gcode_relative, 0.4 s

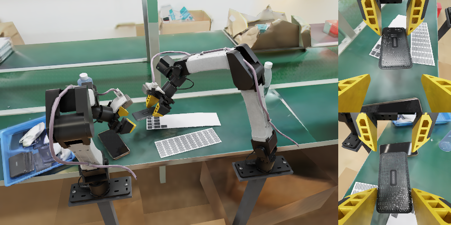R 268 86 129, -24 69 -68, 95 32 -1, 55. L 234 182 118, 24 -77 -59, -95 -31 2, 83. Camera -497 141 754, 76 -12 -64, -16 -99 0

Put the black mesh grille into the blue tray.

T1 G91 G1 X0.6 Y0.6 Z2.0 A0.4 B-0.2 C0.5 S44.5
T2 G91 G1 X4.8 Y-20.3 Z3.4 A3.4 B1.2 C0.3 S83.5
